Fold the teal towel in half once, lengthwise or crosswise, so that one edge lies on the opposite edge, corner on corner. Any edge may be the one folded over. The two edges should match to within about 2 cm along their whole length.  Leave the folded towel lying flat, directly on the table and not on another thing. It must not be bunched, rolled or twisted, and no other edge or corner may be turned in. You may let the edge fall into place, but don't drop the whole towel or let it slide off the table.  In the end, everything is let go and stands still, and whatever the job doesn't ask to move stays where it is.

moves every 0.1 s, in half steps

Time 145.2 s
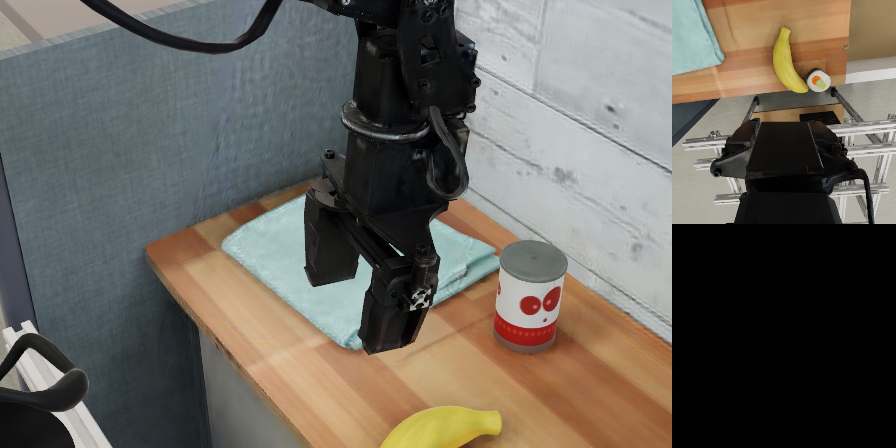C535 R503581342493600497455500589050

R493502528502498499494
R485504556502496499494
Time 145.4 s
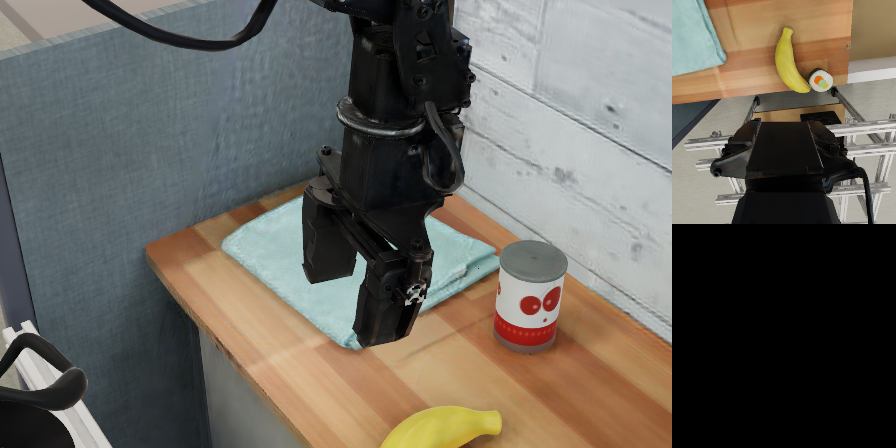C535 R502581345494600496455500589046

R480508574502492499500
R479512577502490499500
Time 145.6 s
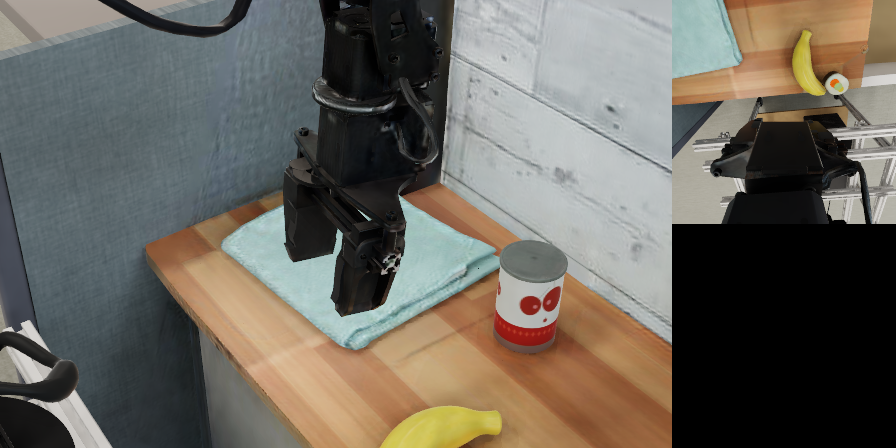C535 R500582351495600496453501588044

R483512579502492499500
R487510555502494499500
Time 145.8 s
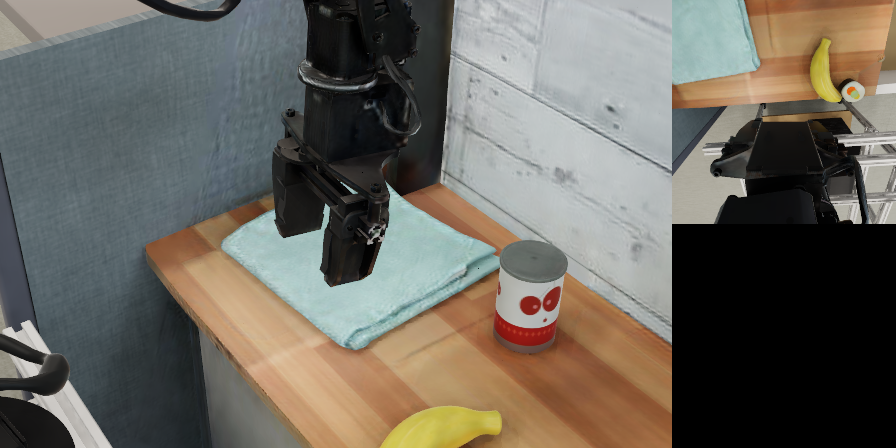C535 R498583358496600496450501587044

R487514557502494499500
R484518568502494499500
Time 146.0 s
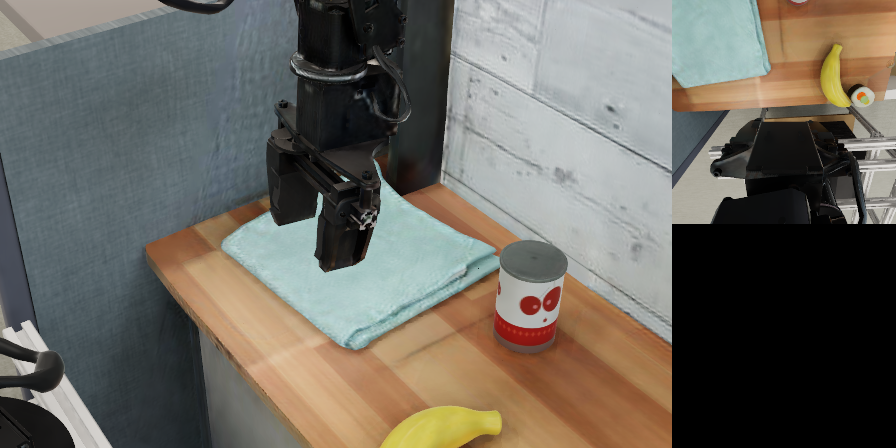C535 R497584362497600497449502586044

R480522578502492499500
R484516554
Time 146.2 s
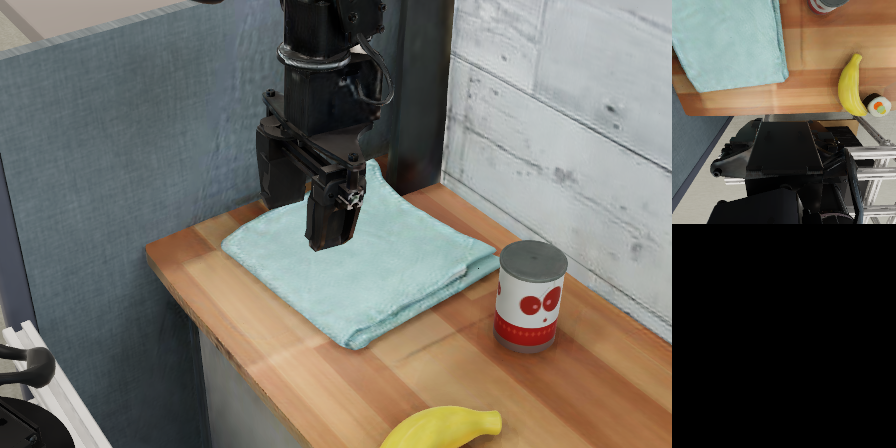C535 R496586369498600497447502585044

R486518553503494501500
R484524563504496498500
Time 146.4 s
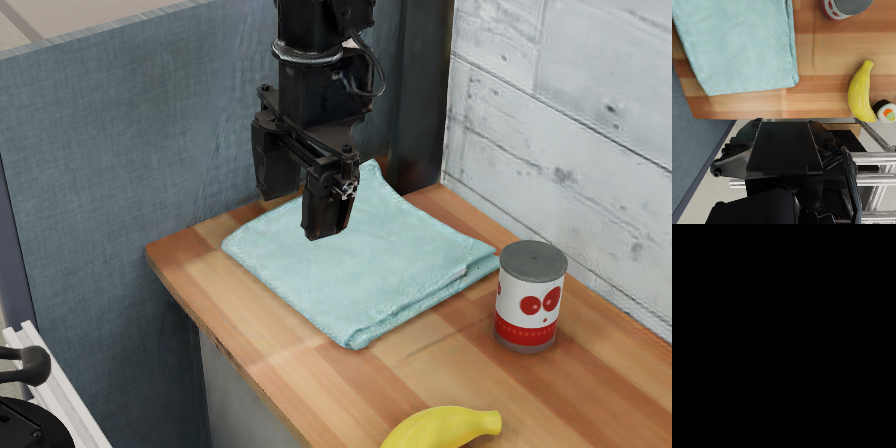C535 R495587372499600497446501584044

R478530575502494499500
R484522554
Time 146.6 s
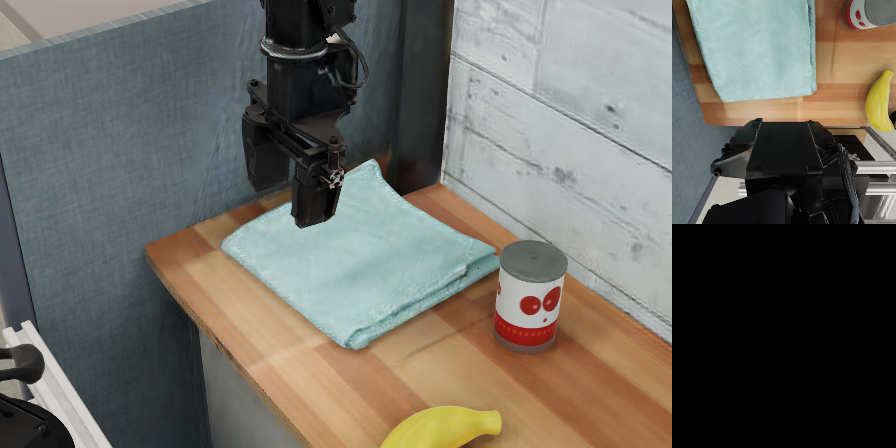C535 R493590380500600498444502582044

R485526552502496499500
R487534560502496499500
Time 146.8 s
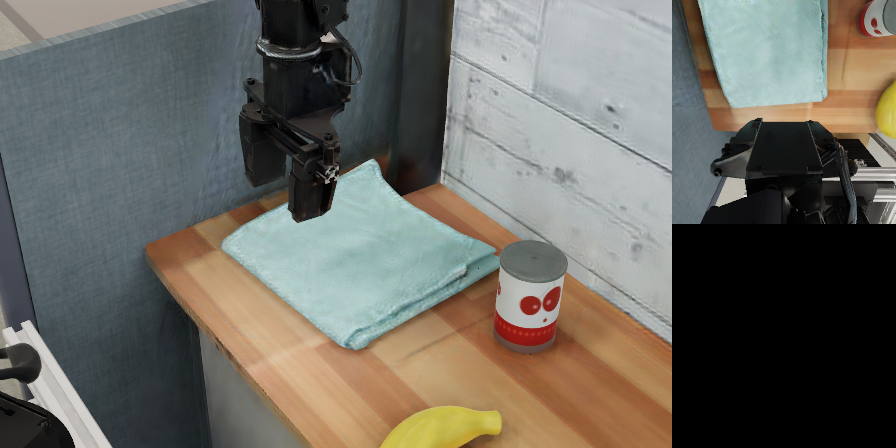C535 R492592385501600499443501582044

R482538564502494499500
R486530549
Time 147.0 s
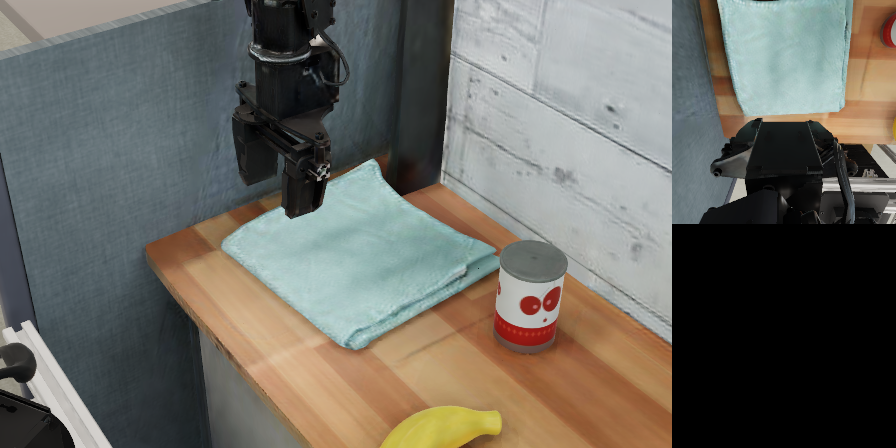C535 R491595390501600499441501581044

R487530537500496500500
R490530534
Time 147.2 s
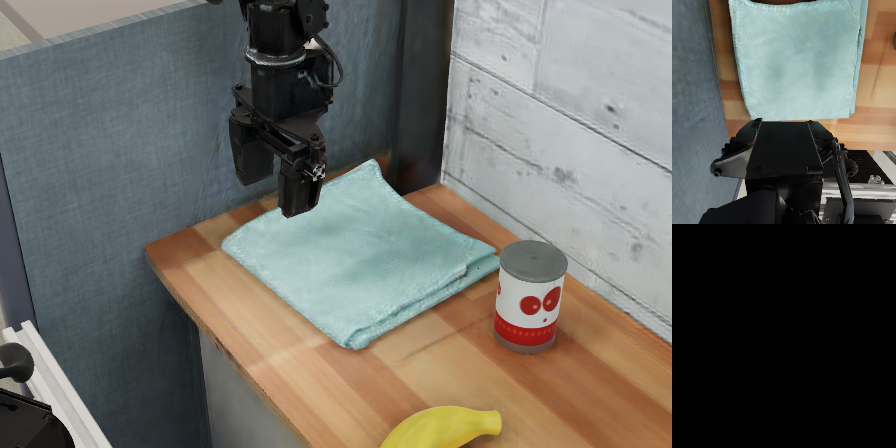C535 R490597393501600500440501580044

R490532529500498500500
R492526526502498499500
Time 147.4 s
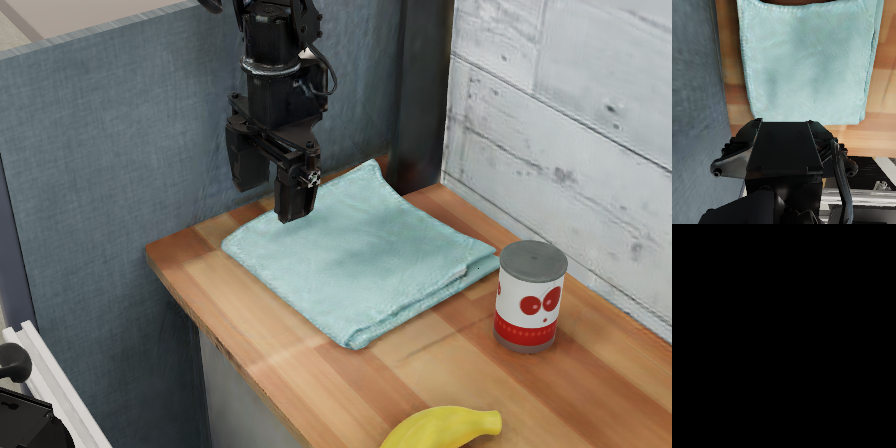C535 R489600395502600500439501579044

R493522521
R493518519
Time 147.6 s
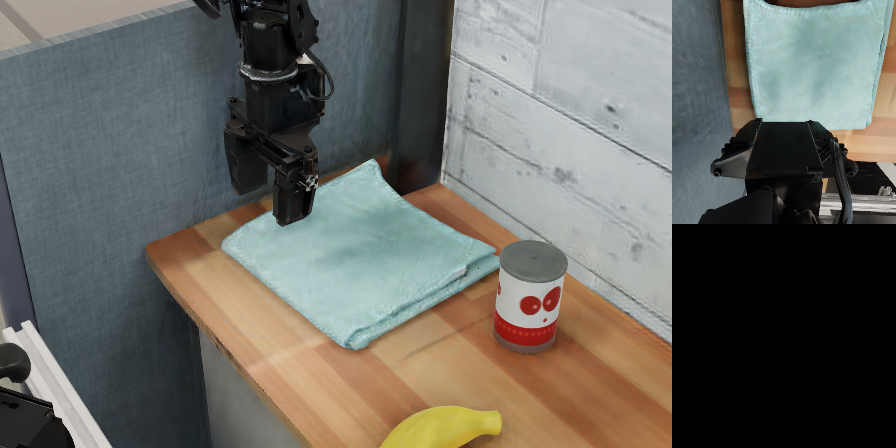C535 R489602397502600500439501579044

R494518516500498500500
R494516516
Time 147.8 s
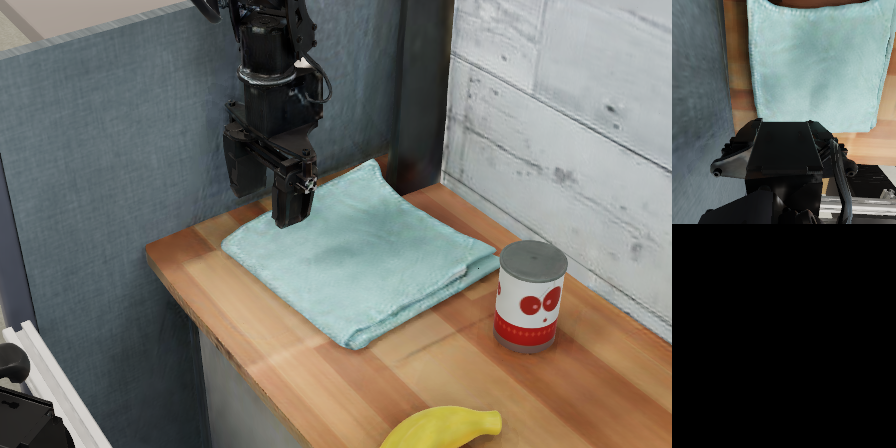C535 R488603398502600500438501579044

R494516516
R496514515
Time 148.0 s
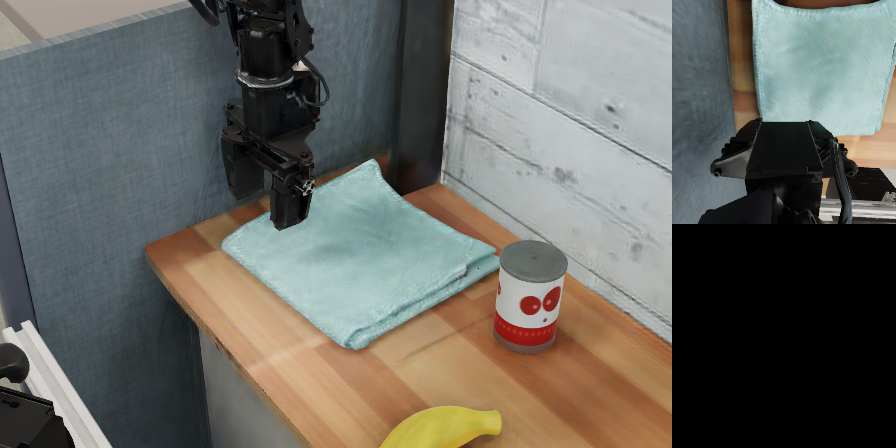C535 R488604399502600500438501578044

R495510513
R495508509
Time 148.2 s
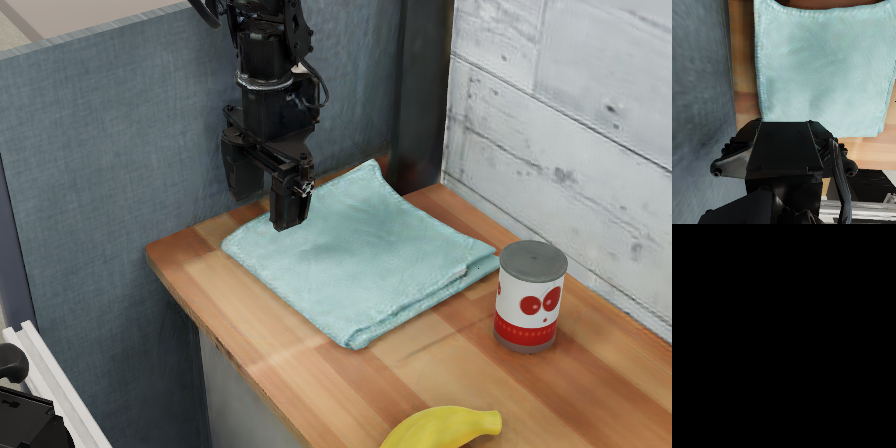C535 R488604399502600500438501578044

R499506507
R499504507
R498504505
R496506506
R499506507
R498506505
R498504505
R498504505
R498504505
R498506505
R498504505
R498504505
R496520506
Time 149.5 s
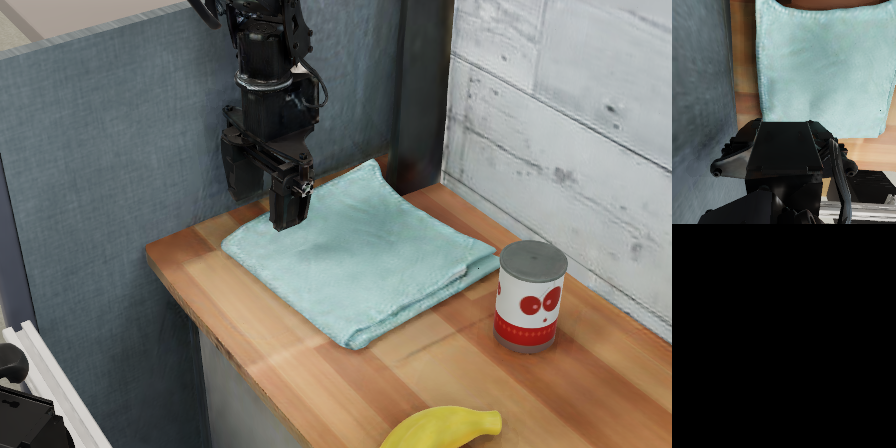C535 R488605400502600501438501578044

R495534509502498499500
R495536507
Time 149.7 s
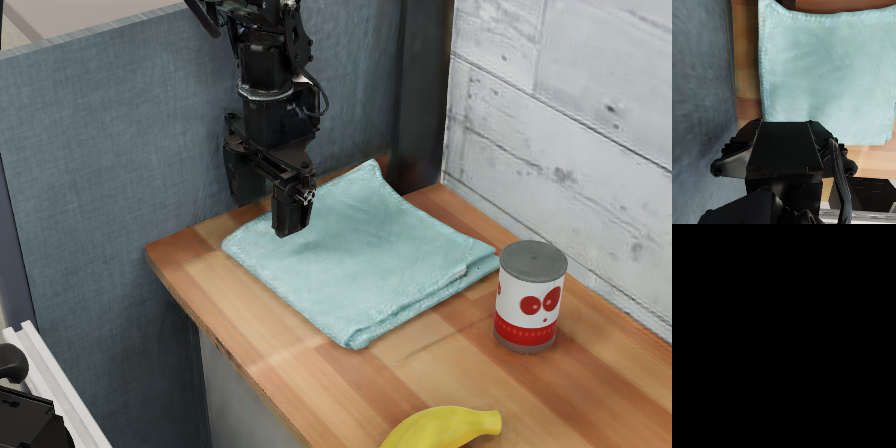C535 R488607401503600502438500578044

R495530503
R496520502
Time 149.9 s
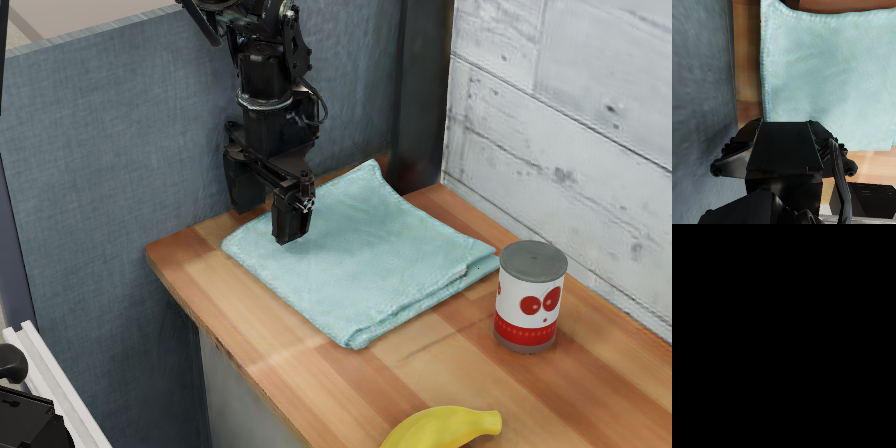C535 R488609402503600503437500578044

R496516502
R497512499499502503460
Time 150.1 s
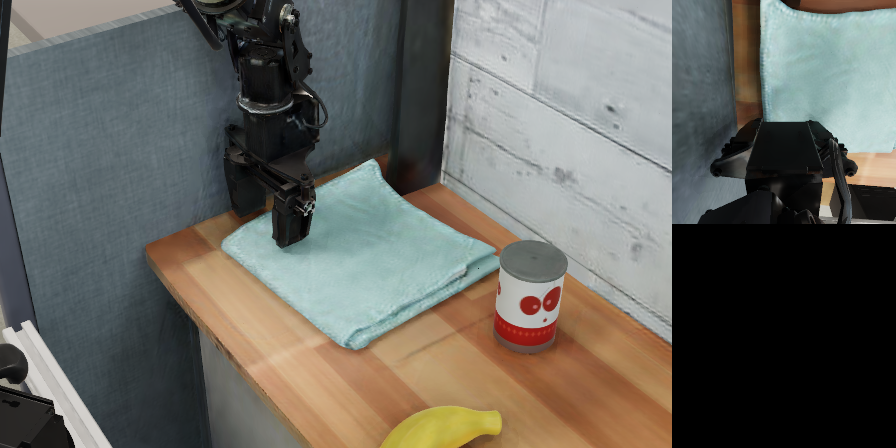C535 R488609402503600503437500578037

R496510500499500503460
R496510500498500501470
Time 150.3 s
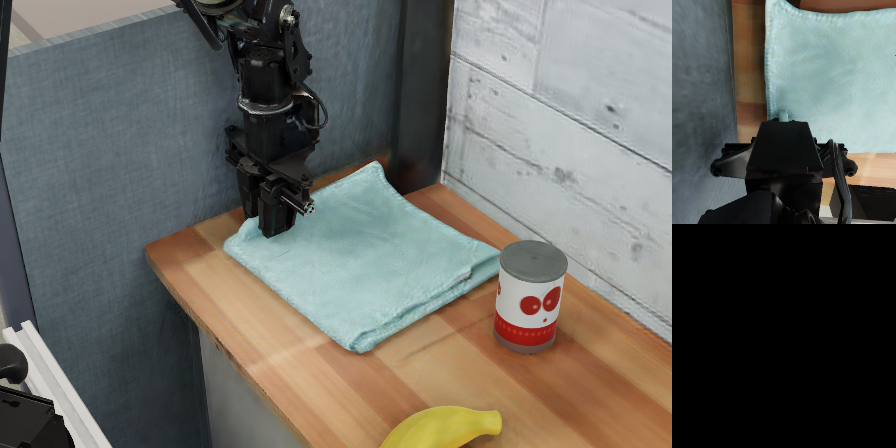C535 R488610402503600503437500578009

R497510499498500501490
R496508500498502501492
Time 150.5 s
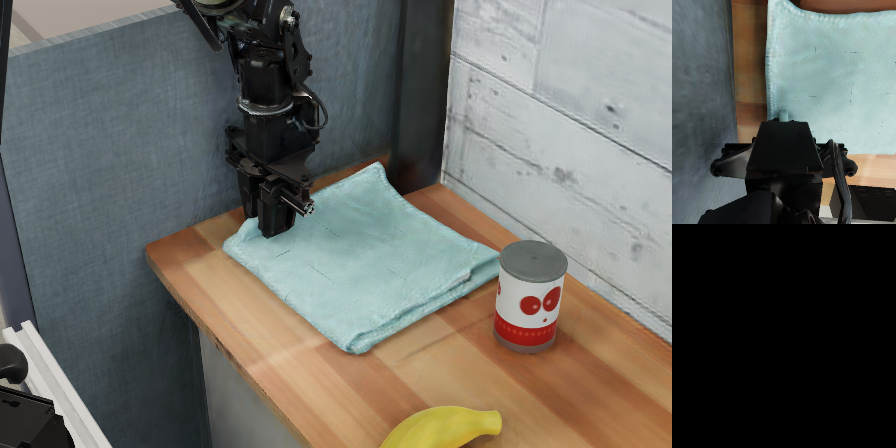C535 R488610402503600503437500578009

R496508500498502501492
R497508499499500503492
R496492500
R496476500
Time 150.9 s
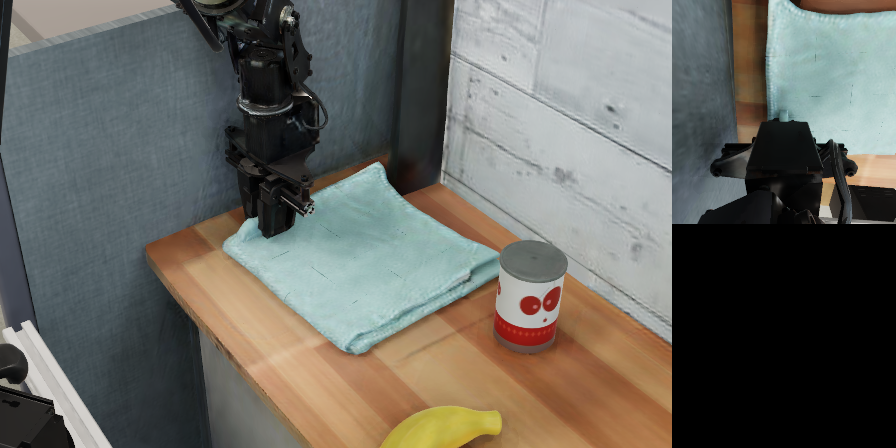C535 R488610402503600503437500578009

R497458499505500506492
R500448496510502511492
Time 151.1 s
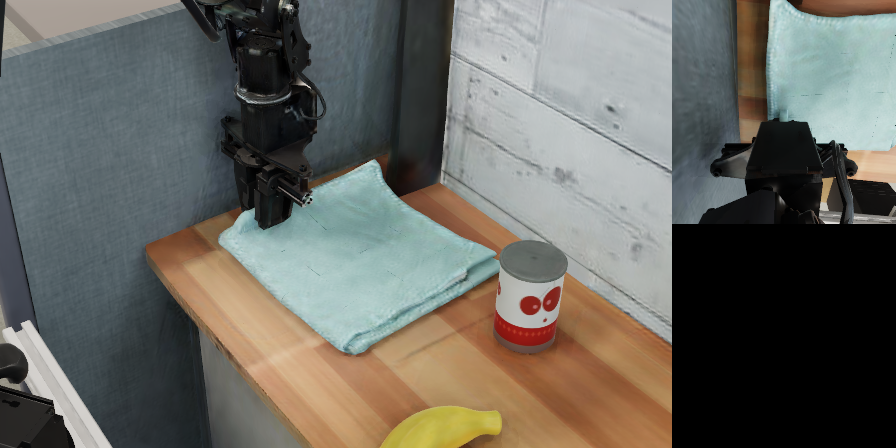C535 R487606402501600504436498576009

R509440491519504515492
R516442479520502519492
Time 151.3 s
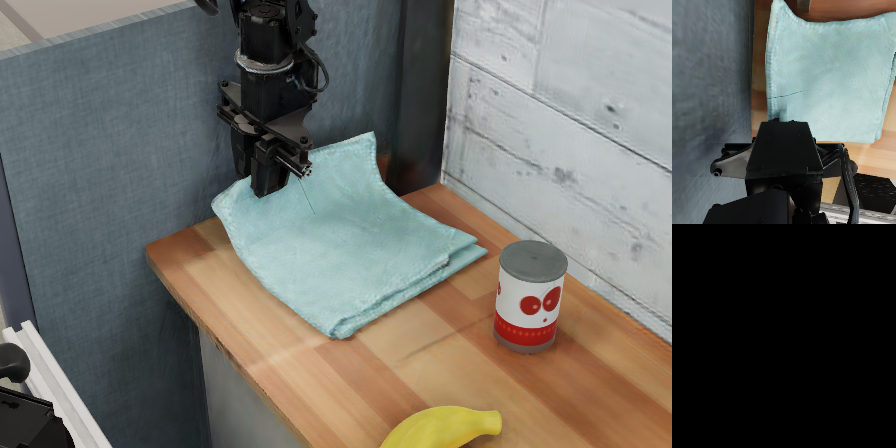C535 R487601402497599510435491575009

R529454464518504520492
R536464456520506519492
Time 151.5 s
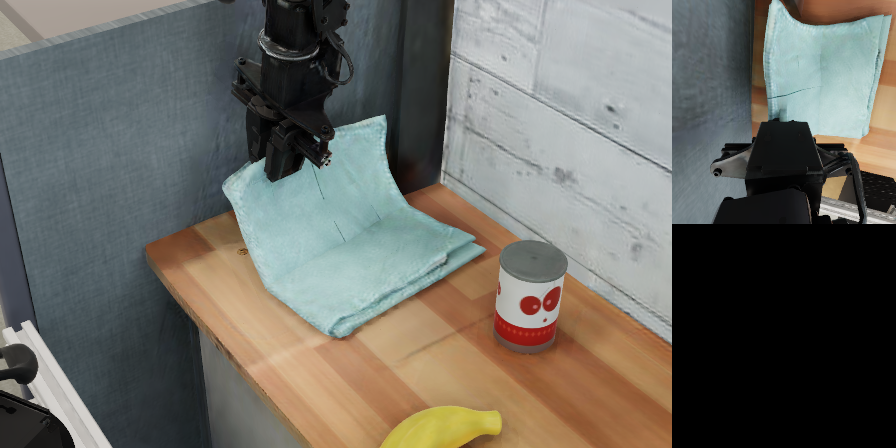C535 R490594398489598519436478573009

R540482450518506520492
R542496449518506518492
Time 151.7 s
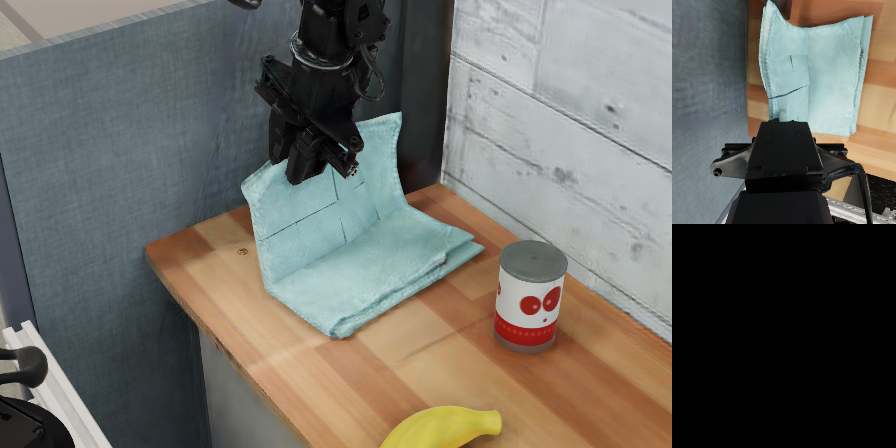C535 R494593393483595526437469571009

R539512452516506519492
R536524454516508519492
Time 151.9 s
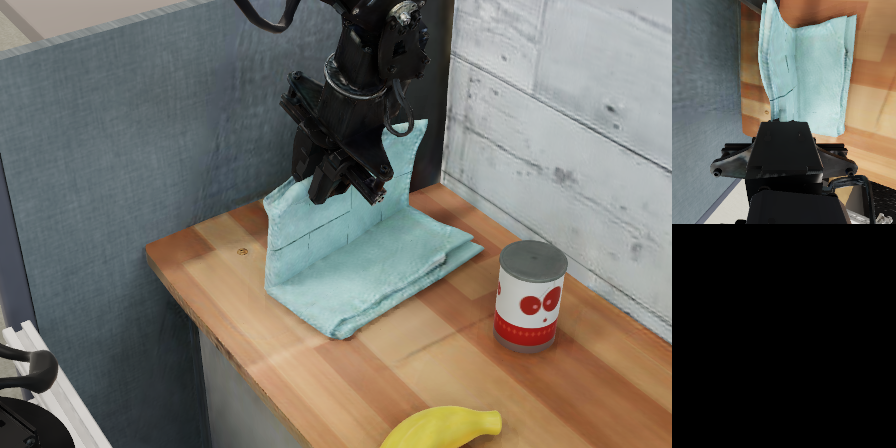C535 R498593389478592533439461569009

R529530459517506521492
R527534463518506523492
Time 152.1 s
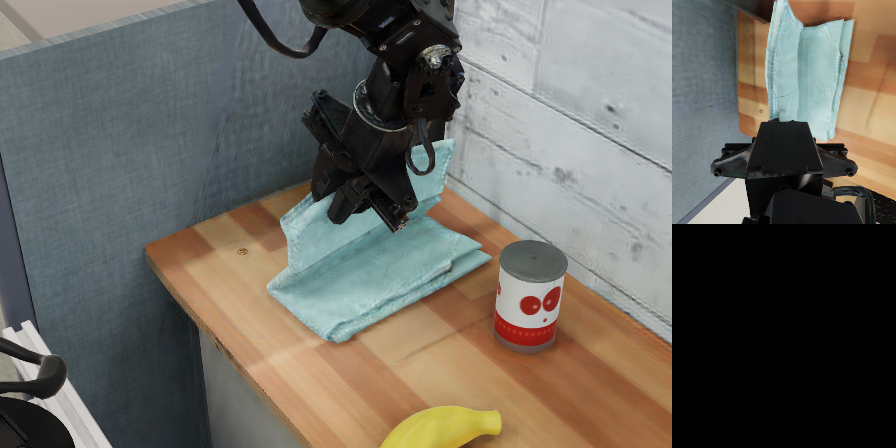C535 R500594386476589538440455567009

R523532469517506521492
R524534466514506520492
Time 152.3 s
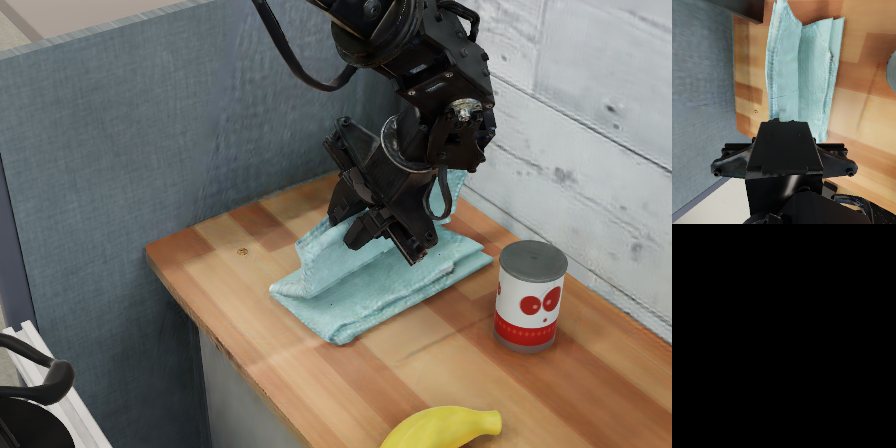C535 R503597383470584545444446563009

R520528468510504515492
R520522473505504511492
